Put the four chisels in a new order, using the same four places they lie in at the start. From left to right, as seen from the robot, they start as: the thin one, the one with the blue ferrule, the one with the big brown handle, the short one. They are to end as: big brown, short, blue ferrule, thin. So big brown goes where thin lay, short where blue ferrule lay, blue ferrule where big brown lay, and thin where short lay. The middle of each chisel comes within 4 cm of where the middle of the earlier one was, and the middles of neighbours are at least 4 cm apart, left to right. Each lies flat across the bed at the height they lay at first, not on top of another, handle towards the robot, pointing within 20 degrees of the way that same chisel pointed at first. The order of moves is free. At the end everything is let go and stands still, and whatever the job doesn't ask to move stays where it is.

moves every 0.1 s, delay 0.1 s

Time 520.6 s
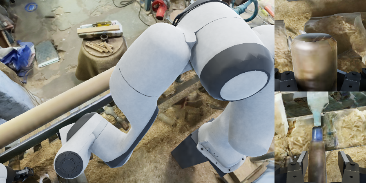C564 R443699291483592536592501540042e537567307 L390695254500600500410500456000e437563172

R493510502504501500500
R494510502504501500500
R494511503504501499500 Le498504494
R495509503504502499500 Le497505493
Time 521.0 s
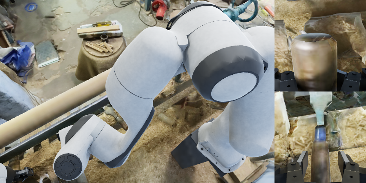C564 R441702291482591537592502540042e534570307 L390695254500600500410500456000e437564172

R496507503504502499500
R497504503504501500500
R498502503504501500500
R498501504504501500500
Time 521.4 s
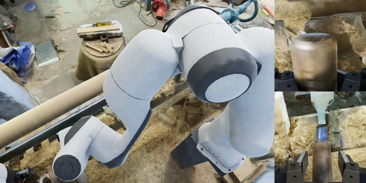C564 R441703291483591537592501539042e532571307 L390695254500600500410500456000e437565170

R499501504504501500500
R499501503503501499500
hold
hold
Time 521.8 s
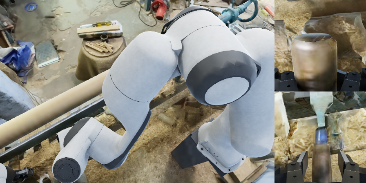C564 R440703292483590540592500539042e532571306 L390695254500600500410500456000e437565170

hold
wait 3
R500503499
R500507500500501500500
R499510500
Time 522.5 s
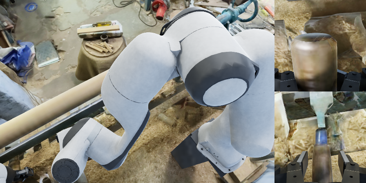C564 R440704292484590541592499538042e531572306 L390695254500600500410500456000e437565170

R499512501500502500500
R498513501
R497513501
R496512501
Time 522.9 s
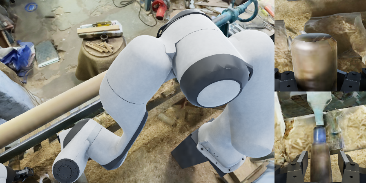C564 R441707292485590541593499537042e530573306 L390695254500600500410500456000e437565170

R496511501
R496508501
R497508501
R497508501
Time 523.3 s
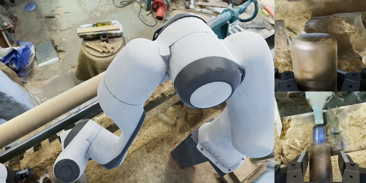C564 R440710293486590541593498536042e528575306 L390695254500600500410500456000e437565170

R497507500
R497505499
R497503499
R497501499
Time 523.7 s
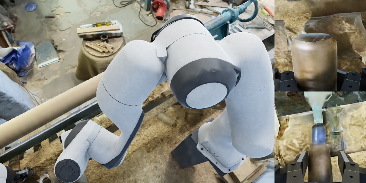C564 R440712293486590542593498536042e527577306 L390695254500600500410500456000e437565170

R497500499
R497500499
R498501498
R499501498499499501460
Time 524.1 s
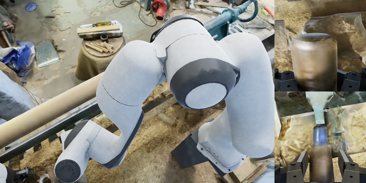C564 R440712293485590542593499536042e526577306 L390695254500600500410500456000e437565170

R500501499499499501460
R500501499499500500461
R501500500499500500470
R502500500500500500475
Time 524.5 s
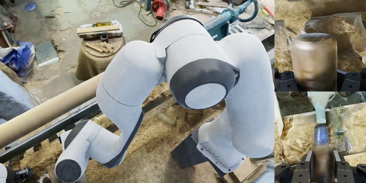C564 R439712293484590541593500537025e526577306 L390695254500600500410500456000e437565170

R502500500500500500475
R502500500500500500475
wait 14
R502499500
R502497501
R505493502
R507490503500499499490
R515489507500498500490
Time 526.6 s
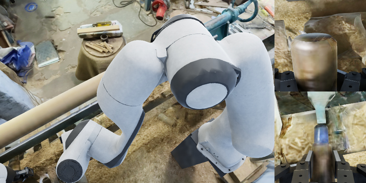C564 R440712292484590541593500537025e527576306 L390695254500600500410500456000e437565170

R521487511500497500490
R528487516500495500490
R533488519500494500490
R525488517501495501490
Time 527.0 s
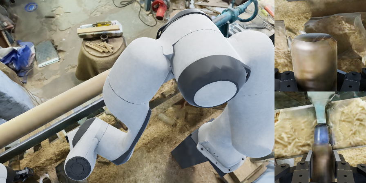C564 R447712294483590540592499540025e530573306 L390695254500600500410500456000e437565170

R523488516501496501490
R520488515501496501490
R517488513501496502490
R511488512501497502490
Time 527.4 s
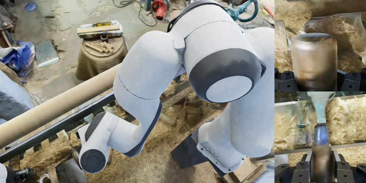C564 R456712297482591538589499545025e535569307 L390695254500600500410500456000e437565170

R509489511502497502490
R506489511502498502490
R504490510502498502490
R503490510501498502490
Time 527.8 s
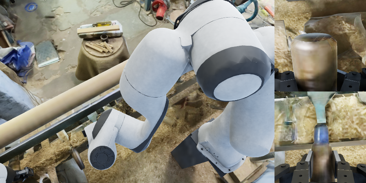C564 R461713298482591538588498547025e538567307 L390695254500600500410500456000e437565170

R500490509501498502490
R498492509
R497495508
R496496507
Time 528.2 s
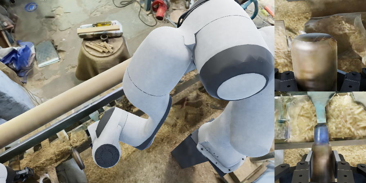C564 R463713299481591538588499548025e539566307 L390695254500600500410500456000e437565170

R494496507
R494496506
R494496506
R494496506
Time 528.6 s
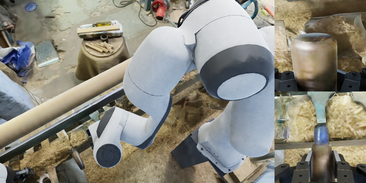C564 R463713299480591538588499548025e539566307 L390695254500600500410500456000e437565170

R494496506
R494496506
R494496506
R495496506
R495496504
R495497501
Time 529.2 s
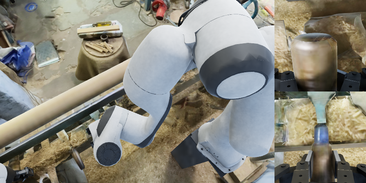C564 R462713301480590538588499548025e539566307 L390695254500600500410500456000e437565170

R495497499
R496497498
R497497498
R498498498
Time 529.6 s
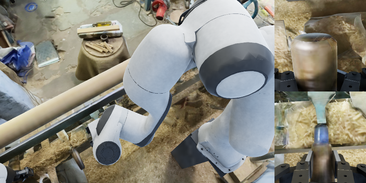C564 R462712301479590538588500548025e539566308 L390695254500600500410500456000e437565170

R499499498
hold
hold
hold
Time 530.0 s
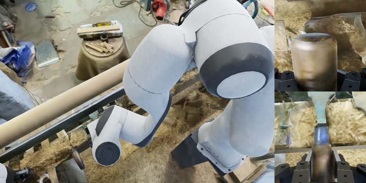C564 R461712301479590538588500548025e539566308 L390695254500600500410500456000e437565170

hold
R501500501501500500515
R501500501501500500515
R501500501501500500515
R501501500500500500509
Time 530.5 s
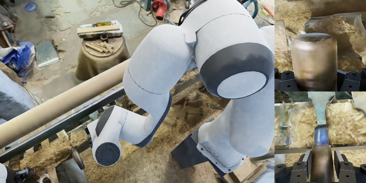C564 R461712301479590539587500549036e539566308 L390695254500600500410500456000e437565170

R501502499
R502503499
R502503499
R502503499
R502503499
R502503499
R502503499
R502499499
R501494498
R502485497
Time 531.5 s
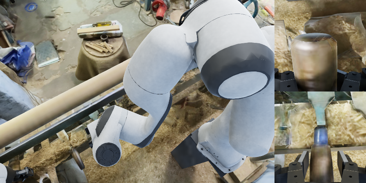C564 R461711301479590539587500549040e540565307 L390695254500600500410500456000e437565170

R503475497
R510470503500498500500
R517468509500497500500
R528476521500494500500
R535484529500493500500
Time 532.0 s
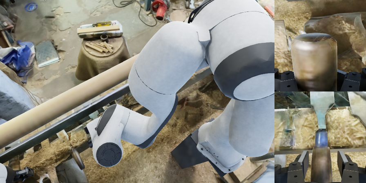C564 R463705302477589539586500551040e545562305 L390695254500600500410500456000e437565170

R535491531500492500500
R532495530500492500500
R527496525499493500500
R522496520499494501500
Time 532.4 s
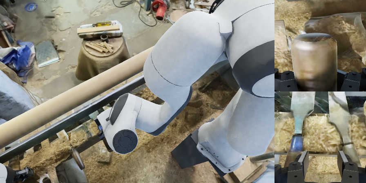C564 R472704310474589539581498558040e552558305 L390695254500600500410500456000e437565170

R517495516499495501500
R514495513499497502500
R511494510
R509494509499499502500
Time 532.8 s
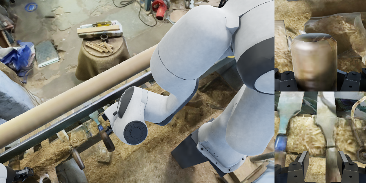C564 R476705314473588538579498562040e554557306 L390695254500600500410500456000e437565170

R509495509499499502500
R509495509499498502500
R509495509
R508495508
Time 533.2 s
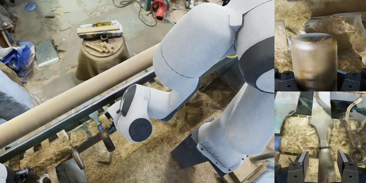C564 R478705316471588538577498564040e555557306 L390695254500600500410500456000e437565170

R505495506
R503495504
R502495502
R502495502
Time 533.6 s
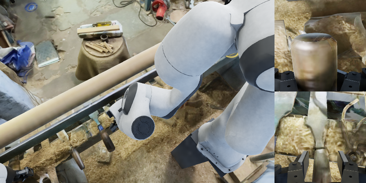C564 R479705318471588538577498564040e556557307 L390695254500600500410500456000e437565170

R502495502
R502495502
R502495502
R502496502
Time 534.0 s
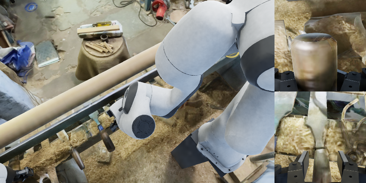C564 R479704318470588537577499564040e556556306 L390695254500600500410500456000e437565170

R501497501
hold
hold
hold
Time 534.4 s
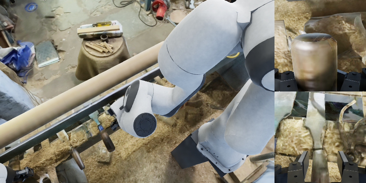C564 R480703318470588537577500564040e558556306 L390695254500600500410500456000e437565170

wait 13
R498505498499499499500
R496508497
R496508497
R494510497499499499500
R492511498
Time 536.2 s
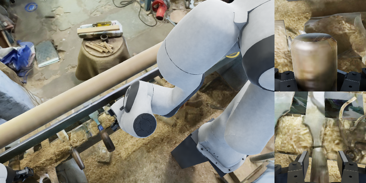C564 R480705318471589536577500564040e556556307 L390695254500600500410500456000e437565170

R491512499
R492513500
R492513502
R493513503
